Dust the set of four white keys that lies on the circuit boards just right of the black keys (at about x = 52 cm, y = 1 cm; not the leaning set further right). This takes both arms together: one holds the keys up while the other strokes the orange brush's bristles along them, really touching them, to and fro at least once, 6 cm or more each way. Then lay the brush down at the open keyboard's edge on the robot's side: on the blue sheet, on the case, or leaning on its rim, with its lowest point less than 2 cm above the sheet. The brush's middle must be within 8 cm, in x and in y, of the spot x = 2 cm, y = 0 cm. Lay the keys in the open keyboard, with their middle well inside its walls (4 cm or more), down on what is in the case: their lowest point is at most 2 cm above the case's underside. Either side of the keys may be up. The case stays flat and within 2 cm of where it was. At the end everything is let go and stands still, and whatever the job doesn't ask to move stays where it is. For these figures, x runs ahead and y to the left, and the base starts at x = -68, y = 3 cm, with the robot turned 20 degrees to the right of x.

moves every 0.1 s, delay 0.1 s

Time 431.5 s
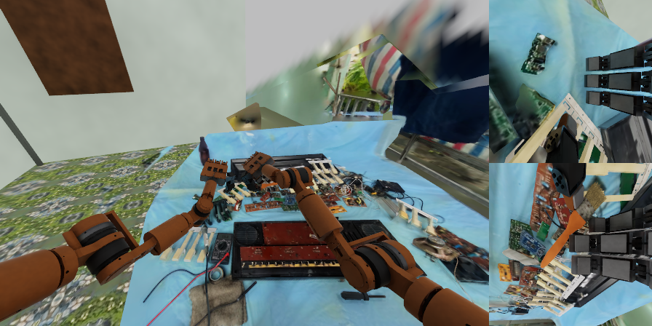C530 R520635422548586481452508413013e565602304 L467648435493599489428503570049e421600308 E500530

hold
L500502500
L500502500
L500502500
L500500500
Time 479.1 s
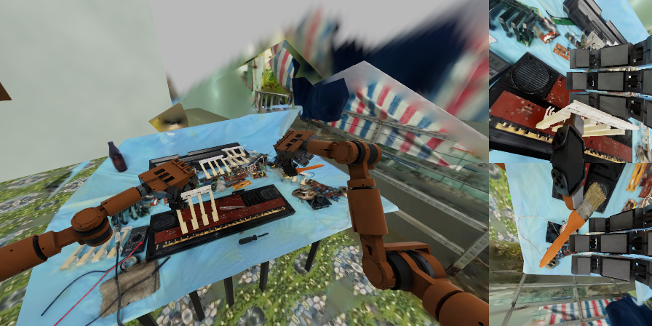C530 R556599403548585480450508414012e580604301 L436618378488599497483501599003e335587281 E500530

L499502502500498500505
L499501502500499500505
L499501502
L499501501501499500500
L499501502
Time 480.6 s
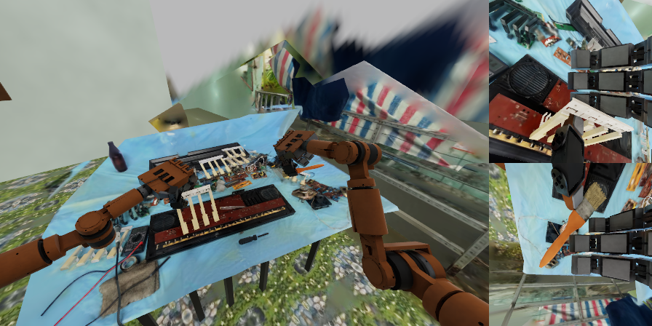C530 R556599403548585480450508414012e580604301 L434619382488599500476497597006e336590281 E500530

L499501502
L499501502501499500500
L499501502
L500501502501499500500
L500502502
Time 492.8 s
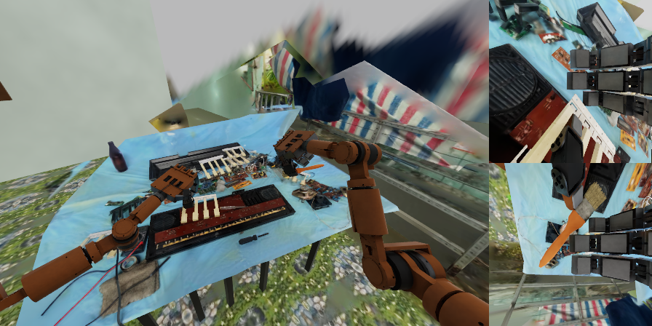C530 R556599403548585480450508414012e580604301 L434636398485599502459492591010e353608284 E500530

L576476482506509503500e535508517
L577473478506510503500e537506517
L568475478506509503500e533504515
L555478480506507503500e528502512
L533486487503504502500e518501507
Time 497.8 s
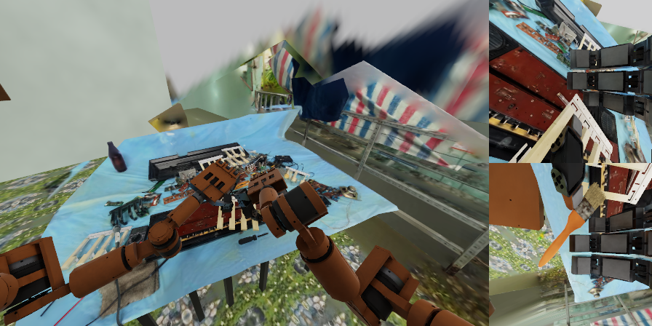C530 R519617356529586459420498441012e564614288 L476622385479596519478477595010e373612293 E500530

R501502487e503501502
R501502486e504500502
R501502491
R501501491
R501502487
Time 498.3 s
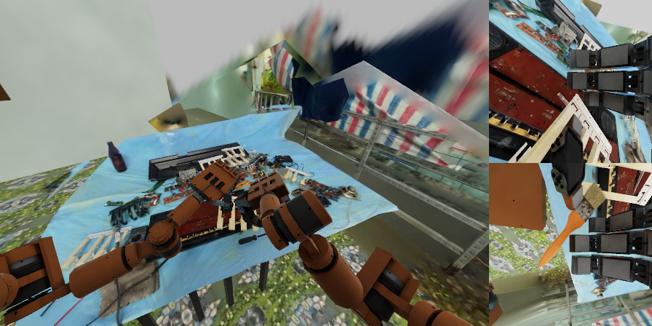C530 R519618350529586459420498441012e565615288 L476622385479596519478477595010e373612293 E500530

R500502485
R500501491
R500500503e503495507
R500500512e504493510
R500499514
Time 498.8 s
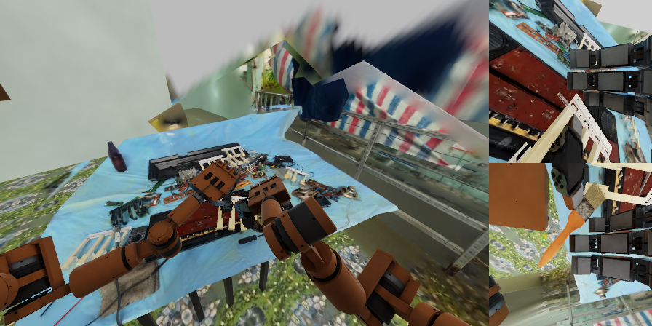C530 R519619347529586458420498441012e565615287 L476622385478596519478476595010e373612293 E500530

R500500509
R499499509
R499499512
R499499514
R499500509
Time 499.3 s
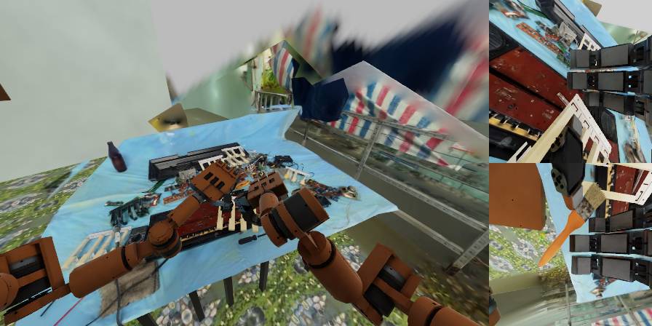C530 R519619353529586458419498441012e566613290 L476622385478596519478476595010e373612293 E500530

R499500509
R499499511
R500499512
R500499511
R499499510
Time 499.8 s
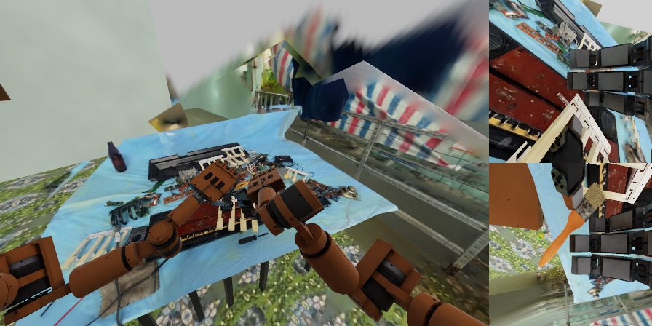C530 R519618359529586458419498441012e566612291 L476622385478596519478476595010e373612293 E500530

R499500508
R500500508
R500500507
R499499506
R499499506
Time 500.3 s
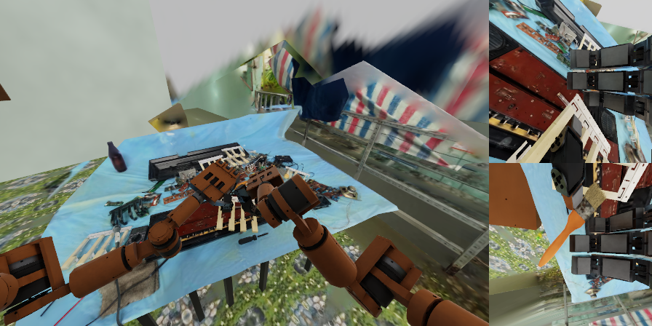C530 R519618363529586458419498441012e566610293 L476622385478596519478476595010e373612293 E500530

R500500504
R500500504
R499500504e495500497
R499500504e495500497
R500500503
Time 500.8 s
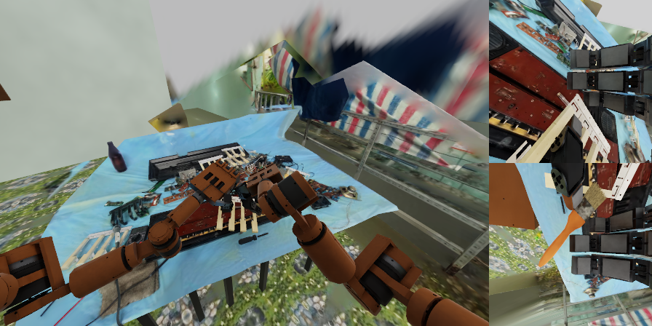C530 R520618366529586458419499441012e566610293 L476622385479596519478477595010e373612293 E500530

R500499503
R500500503
R500500503
R499500503
R500500502
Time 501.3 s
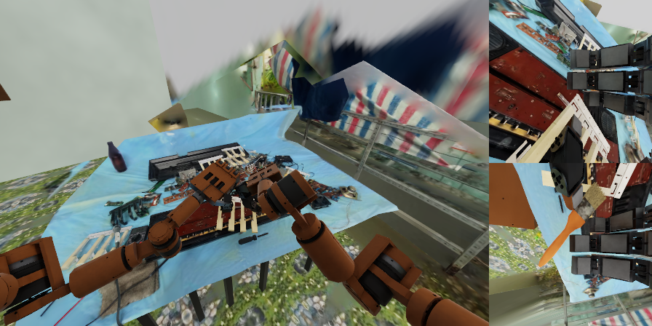C530 R520618367529586458419499441012e566609293 L476622385478596519478476595010e373612293 E500530

R500500502
R500500503
R500499503
R500500502
R499500502
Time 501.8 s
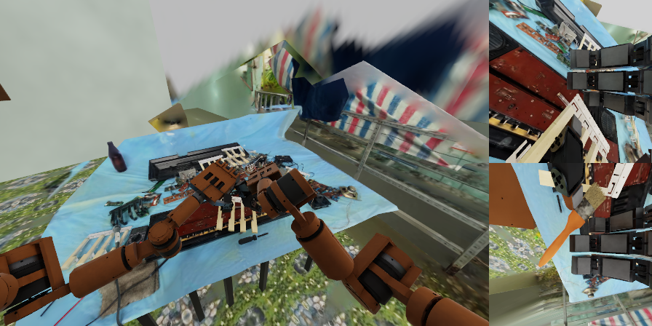C530 R520618369529586458419499441012e566609293 L476622385478596519478476595010e373612293 E500530

R499500503
R500500503
hold
Re496501497
Re496501497
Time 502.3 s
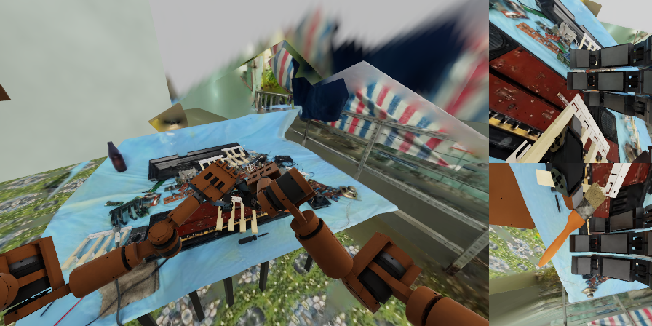C530 R519618370529586458419499441012e566608294 L476622385479596519478477595010e373612293 E500530

hold
hold
hold
R501501494
R501502488500501499500
R501502486
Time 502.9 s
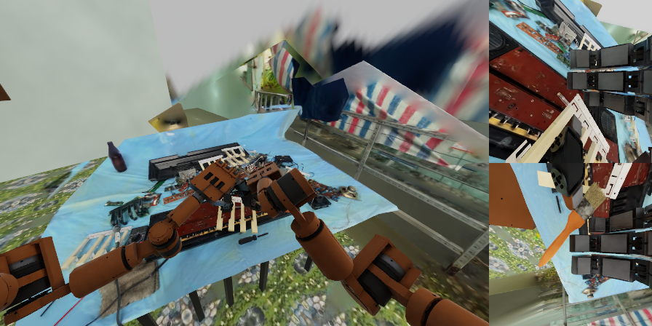C530 R520619368529586458419499442012e565610292 L476622385479596519478477595010e373612293 E500530

R500501491
R500502491
R501502488
R501503486
R500502491
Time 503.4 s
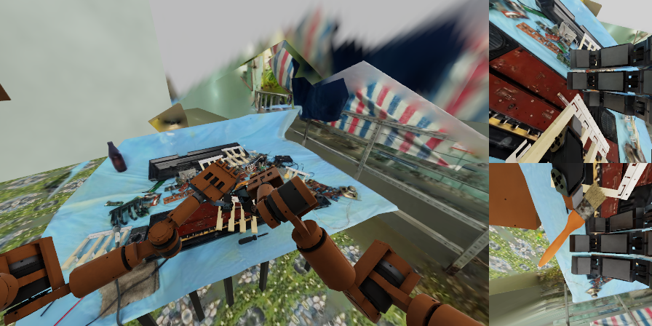C530 R519619362529586458419499442012e565612290 L476622385479596519478476595010e373612293 E500530

R500502491
R501502488
R501503486
R501502491
R500502491e503500502
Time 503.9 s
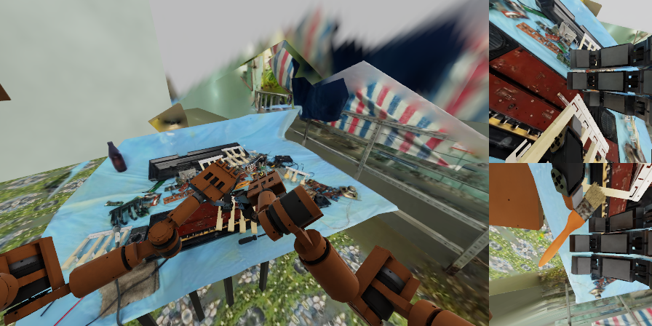C530 R520621357529586458419499442012e565614288 L476622385479596519478476595010e373612293 E500530

R500502488e504501502
R501503486
R501502491
R500502491
R500502488
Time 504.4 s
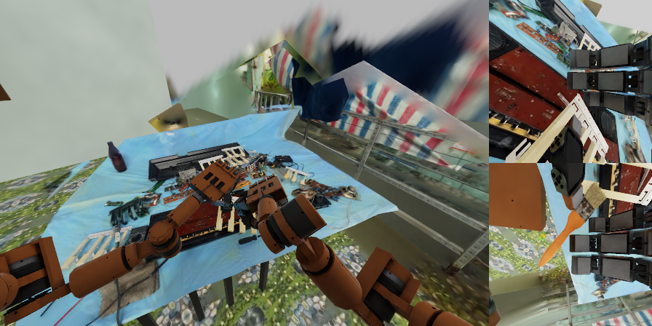C530 R519622350529586458419499441012e566616287 L476622385479596519478477595010e373612293 E500530

R501502486
R501502491
R500500503e503496506
R499499512e503493510
R500498515
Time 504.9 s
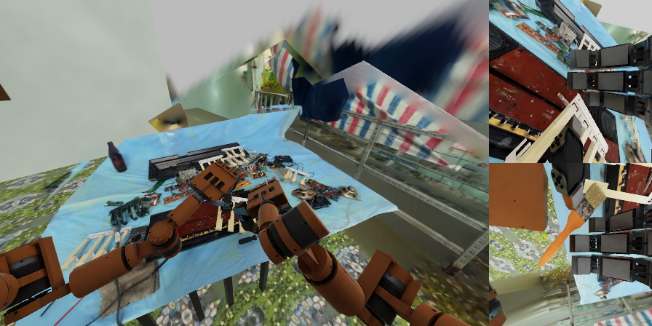C530 R519623348529586458419499441012e566616287 L476622385478596519478476595010e373612293 E500530

R499499509
R499499509
R499499512
R499498514
R500499509
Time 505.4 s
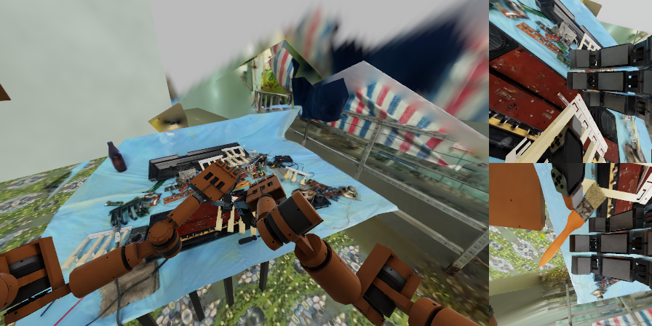C530 R519622354529586458419499441012e567614289 L476622385478596519478476595010e373612293 E500530

R500499509
R499499512
R499498514
R499498509
R499499509
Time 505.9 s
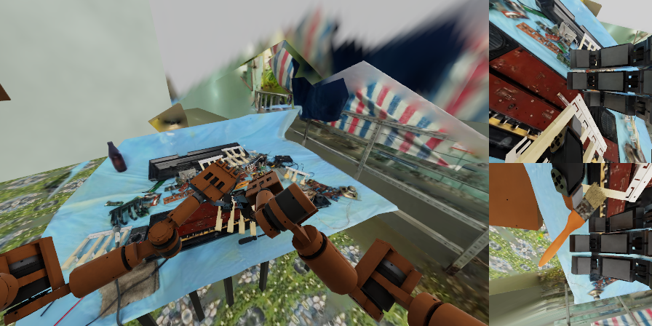C530 R519622360529586458419499441012e567612291 L476622385479596519478477595010e373612293 E500530

R499499513
R499498515
R500498509
R500499509
R499499512e494498499
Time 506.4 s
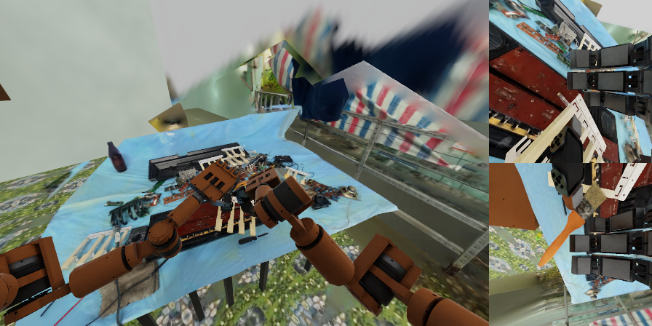C530 R518621365529586458419499441012e567610293 L476622385479596519478476595010e373612293 E500530

R499498514e494497499
R499499509
R502491502
R505482499
R511476498
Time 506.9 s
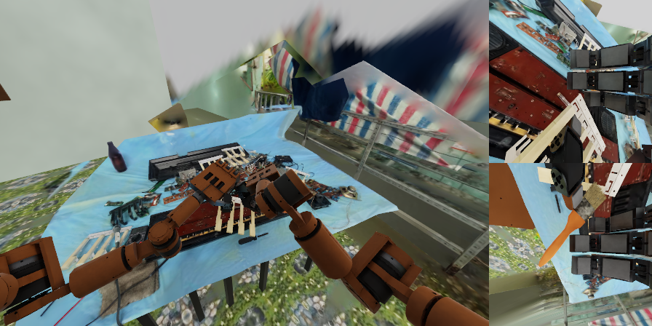C530 R520619370529586458419499442012e566608294 L476622385479596519478477595010e373612293 E500530

R515473496
R517479495
R518484494e502502499
R511492496e499503497
R503499498
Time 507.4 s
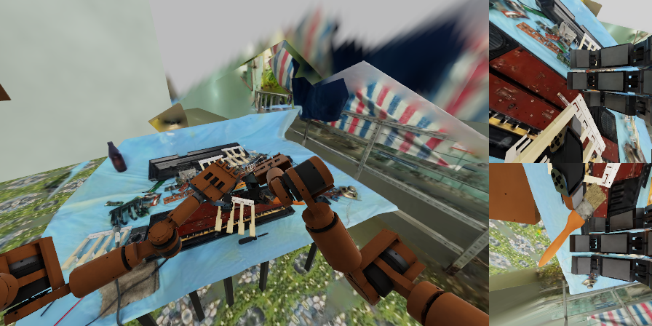C530 R527608367530586459419499441012e567606296 L476622385479596519478477595010e373612293 E500530

R500500500
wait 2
L485505504498497498500e493501496
L448516513493489495500e474498489
L409525520488481492500e455491483
L387527519487477490500e445485477
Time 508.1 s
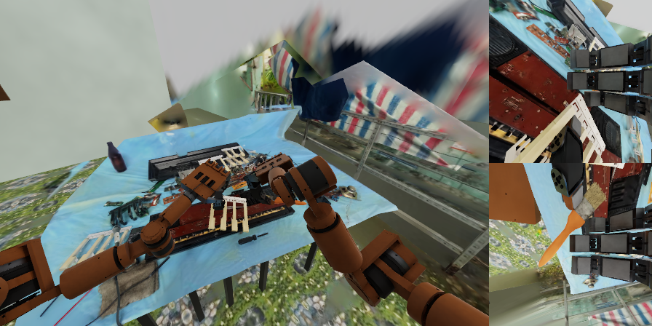C530 R527608367529586458419499442012e567607296 L462625389483598510467485593010e367611291 E500530

L392520513490478491500e449483476
L427511506494485494500e467487483
L470504502497494498500e487494493
L495501500
hold
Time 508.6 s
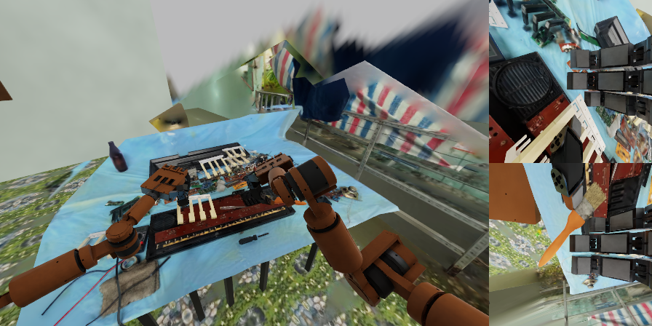C530 R527608367529586458419499442012e567607296 L425632395493600494443501582010e349605283 E500530

hold
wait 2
R498501501e500501499
R494504503502497499500e502504498
R488507507504493499500e505509495
R481511509506490499500e507514491
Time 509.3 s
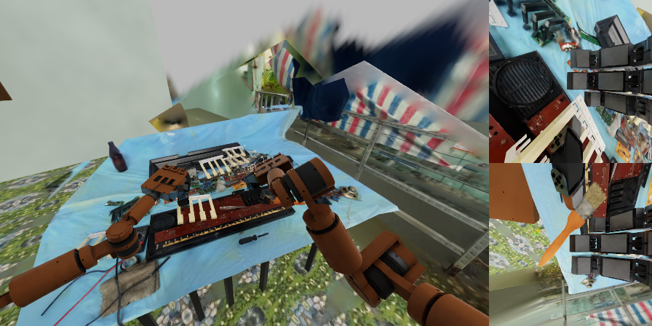C530 R526609368531587461421501439012e568608295 L425632395493600494443501582010e349605283 E500530

R474515508508487499500e508518488
R467519505509484500500e510521486
R460522501509482501500e512522484
R454525494509480501500e512522482
R449525486508479502500e512522479
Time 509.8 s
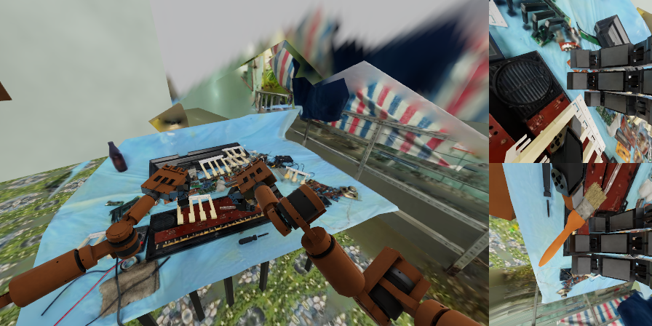C530 R508618371539591485440512421012e572618288 L425632395493600494443501582010e349605283 E500530

R445527476507477504500e513523477
R444527466507477506500e514523475
R445526457506477507500e514521475
R450523452504478507500e513518476
R454521447503480508500e512516476
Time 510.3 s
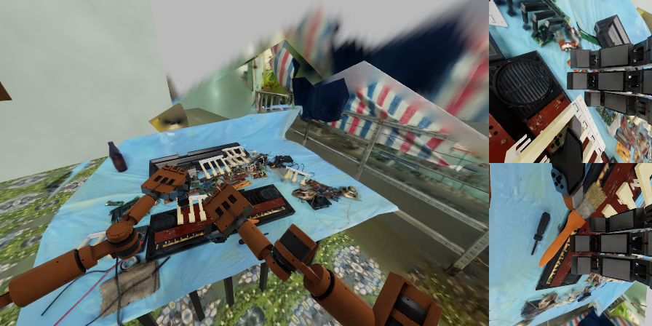C530 R479631355531594512475520405013e579629276 L425632395493600494443501582010e349605283 E500530

R460517447502482508500e511514478
R467512450501484507500e509511481
R475508456500487507500e508509484
R483506467500491505500e506506488
R490503480500495503500e503503493
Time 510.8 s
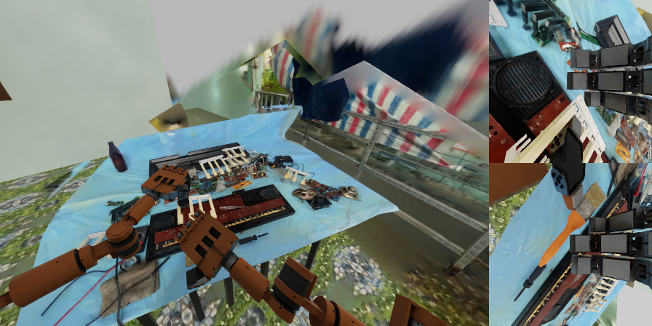C530 R461638330513597521501521402013e584635266 L425632395493600494443501582010e349605283 E500530

R496501493e501501497
hold
hold
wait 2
R500506500e502500500
R500517500e505501498
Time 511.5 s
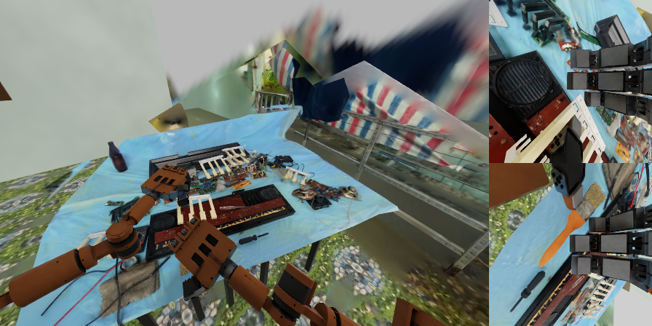C530 R459638327510597521503521402013e584636265 L425632395493600494443501582010e349605283 E500530

R501519500e505502497
R501509501e502501498
R500502501
hold
hold
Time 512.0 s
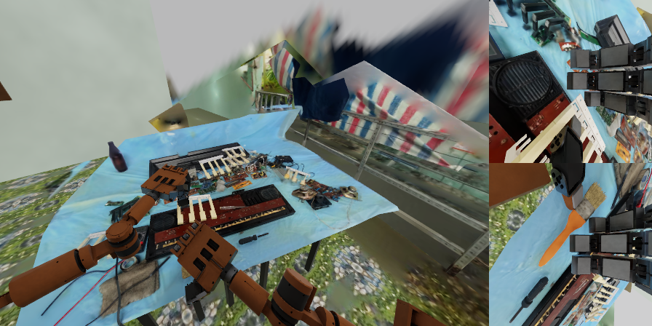C530 R460644327510597521503521402013e586636264 L425632395493600494443501582010e349605283 E500530

hold
R501502499
R501505498
R501504499500499500536
R500501500500499500536
R500498500500500500510
R500498500
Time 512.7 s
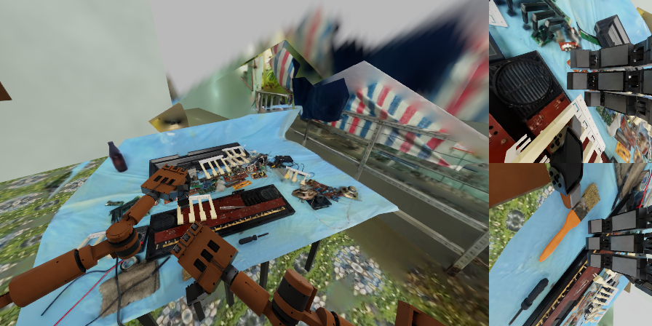C530 R460645327510597522504521402047e586637264 L425632395493600494443501582010e349605283 E500530

R500498500
R500497500
R500491500
R500486500
R505475502e502495512
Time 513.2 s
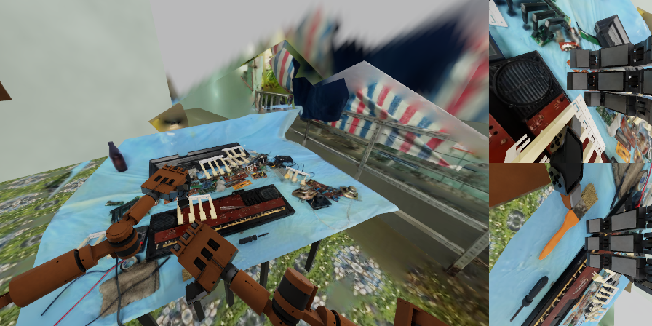C530 R460642327510597521504521402047e586636266 L425632395493600494443501582010e349605283 E500530

R511466504e506492519
R511457504
R511453505
R509457504
R508465503
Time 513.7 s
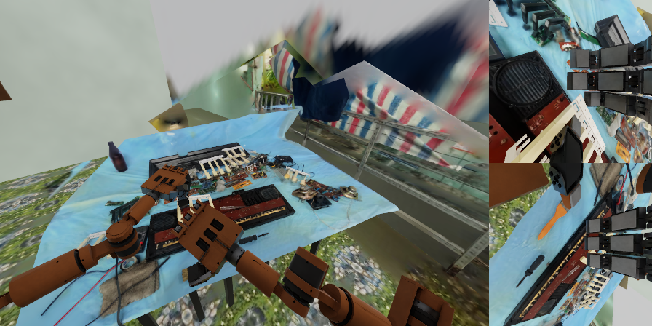C530 R465620328510597521504521402047e588630278 L425632395493600494443501582010e349605283 E500530

R505475502
R503484501
R502493501
R500498500
Re498502496
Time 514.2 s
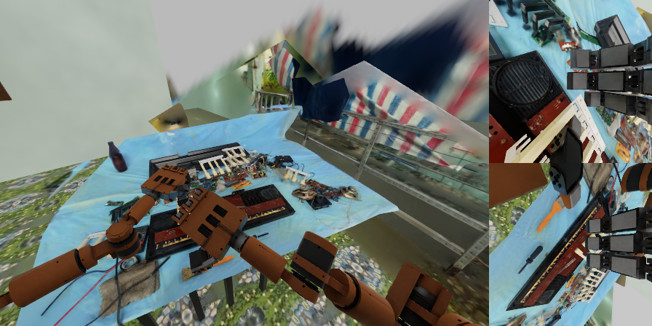C530 R467613329510597521504521402047e588626284 L425632395493600494443501582010e349605283 E500530

hold
hold
hold
hold
hold
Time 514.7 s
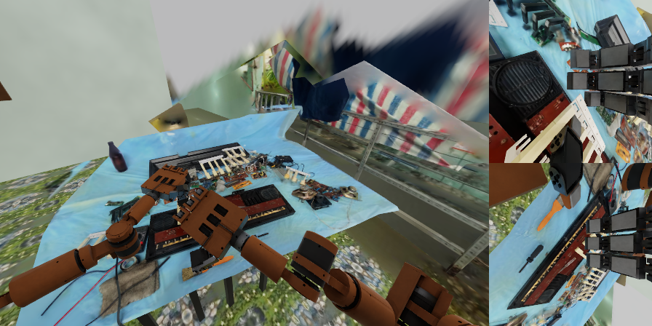C530 R467613329511597521503521402047e588626283 L425632395493600494443501582010e349606283 E500530

L501508501e504506497
L504526501e510516493
L505533499e511517491
L503518499e505509495
L499504500
hold
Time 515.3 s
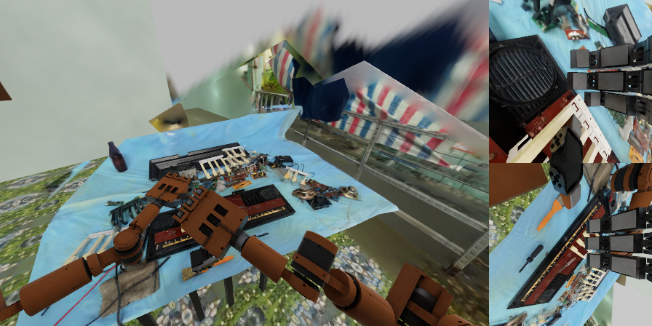C530 R467613330511597522504521402047e588626283 L427643394494600493443502582010e352611281 E500530

hold
hold
L501501499501500500536
L501502499501500500536
L500501499500500500510
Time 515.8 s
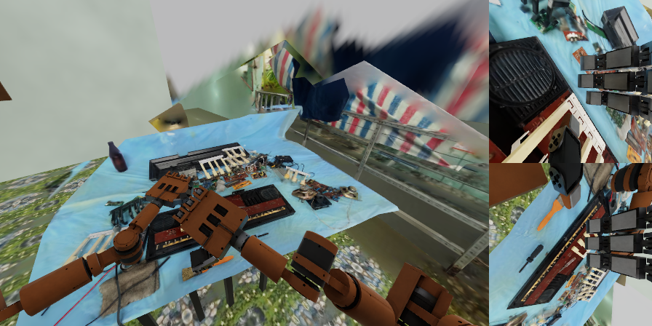C530 R467613329511597522504521402047e588626283 L427642395494600494443501582040e352611280 E500530

hold
L501499498
L502499497
L502499498
L502497499
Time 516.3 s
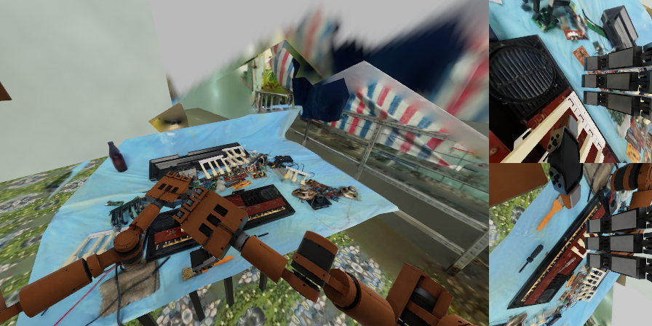C530 R467613329511597522504521402047e588626283 L428642394494600494444501583044e352611280 E500530

L502496498
L502493498
L501489498
L501492499
L500498500
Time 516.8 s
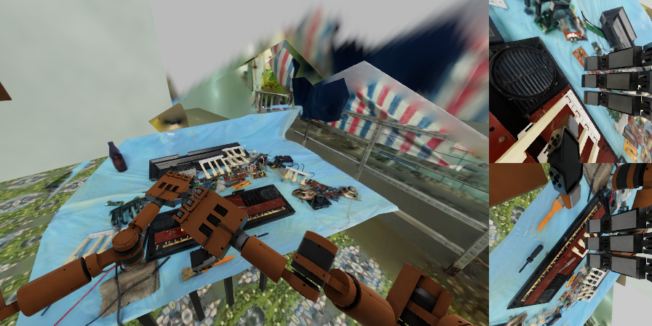C530 R467613329511597522504521402047e588626283 L429639392494600494444502583044e352610281 E500530

hold
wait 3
L496485499
L493471497
L490459497
L488451496
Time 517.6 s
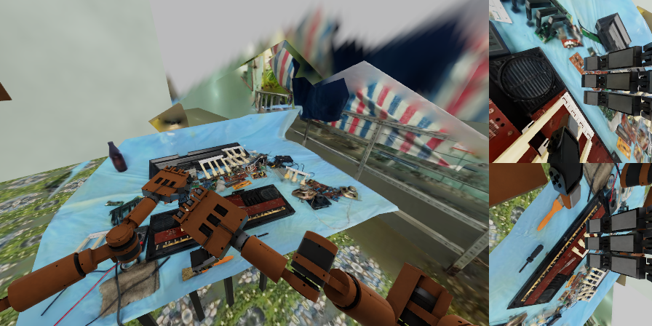C530 R467613329511597522504521402047e588626283 L427631392493600494444501583044e348605283 E500530

L489454496
L490460497
L493472498
L495482499
L498492499e494485503
